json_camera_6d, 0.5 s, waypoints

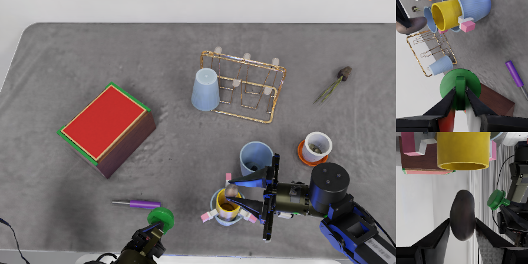R 72 119 663, -95 -8 30, -21 87 -45, 30. L -78 187 634, 34 -42 84, -50 68 54, 11. Camera 864, -3 -44 -90
{"right": {"position": [0.072, 0.119, 0.663], "rotation": [0.228, 0.495, 0.838, -0.215, 0.866, -0.453], "gripper": 0.030}, "left": {"position": [-0.078, 0.187, 0.634], "rotation": [0.795, 0.606, -0.024, -0.499, 0.677, 0.541], "gripper": 0.011}}

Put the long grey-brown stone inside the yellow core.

{"right": {"position": [0.072, 0.125, 0.665], "rotation": [0.195, 0.466, 0.863, -0.194, 0.881, -0.431], "gripper": 0.000}, "left": {"position": [-0.078, 0.187, 0.634], "rotation": [0.794, 0.608, -0.025, -0.501, 0.676, 0.541], "gripper": 0.000}}
